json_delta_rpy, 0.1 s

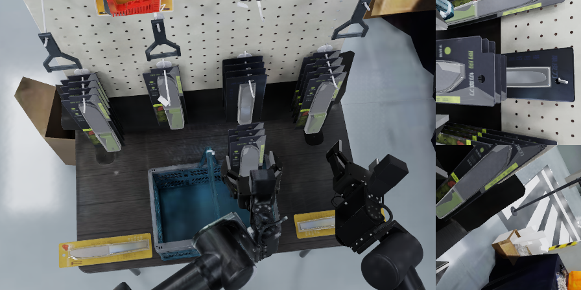R 507 -285 294, 85 -25 -46, -43 -84 -33, 90. L 531 -53 273, 95 2 -31, 2 -100 0, 91. Camera 137 57 1412, 35 -4 -94, -10 -99 0

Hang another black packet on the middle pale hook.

{"left": {"position": {"x": 3.7, "y": -0.1, "z": -1.6}, "rotation": {"roll": -0.3, "pitch": 0.2, "yaw": 0.2}}}
